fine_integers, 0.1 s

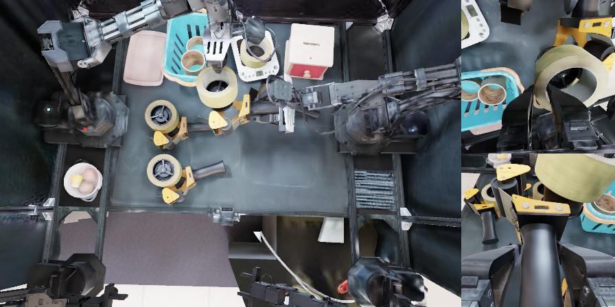R -15 -74 215, 0 82 -57, 100 2 3, 42. L 86 37 273, -26 -8 -96, -97 4 26, 18. Camera -280 -4 959, 18 0 -98, 3 -100 0
-1544,-7417,21540,-16161,-16782,-8740,4215,8563,3711,27317,20164,-20678,-1774,1828

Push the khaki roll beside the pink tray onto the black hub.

-1479,-7421,21650,-16174,-16752,-8750,3164,7592,3800,27134,21233,-21353,-186,0
